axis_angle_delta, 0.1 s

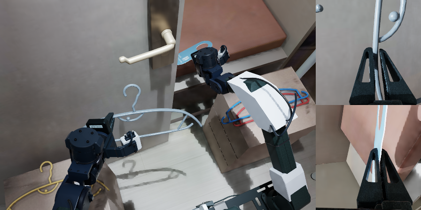R 611 -294 220, 86 -14 -50, -52 -22 -83, 2. L 381 103 433, 74 -48 -46, -51 3 -86, 7. Camera 78 87 1119, 39 -16 -91, -38 -93 0

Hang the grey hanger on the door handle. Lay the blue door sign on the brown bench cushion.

right position: 3.0 -0.9 -2.3; rotation: 0.91 -0.23 -0.33 5.9; gripper: 0.0
left position: -0.2 -3.3 2.7; rotation: -0.31 -0.94 -0.13 6.6; gripper: 0.0
